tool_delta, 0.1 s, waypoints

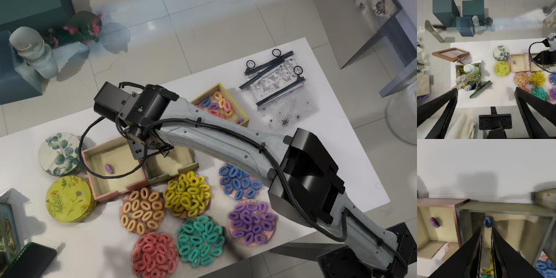R -124 712 203, -14 99 7, 91 11 39, 18. L -377 440 -1, -16 88 45, 95 1 32, 98. Camera 759, 0 96 29, 100 0 0

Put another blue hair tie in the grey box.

R500501501500500500501 L500500500
